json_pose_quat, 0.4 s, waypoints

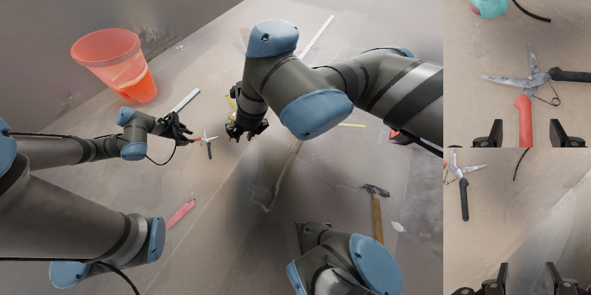R 359 -74 232, 0 0 -100, 16 -99 0, 39. L 471 175 41, 16 -62 -77, -97 -25 0, 50. Camera 122 1 650, 43 1 -90, 1 -100 -1
{"right": {"position": [0.359, -0.074, 0.232], "rotation": [0.001, 0.997, 0.082, -0.001], "gripper": 0.039}, "left": {"position": [0.471, 0.175, 0.041], "rotation": [0.208, 0.743, -0.575, 0.272], "gripper": 0.050}}

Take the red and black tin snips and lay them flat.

{"right": {"gripper": 0.040}, "left": {"position": [0.467, 0.190, 0.061], "rotation": [0.208, 0.744, -0.574, 0.272]}}
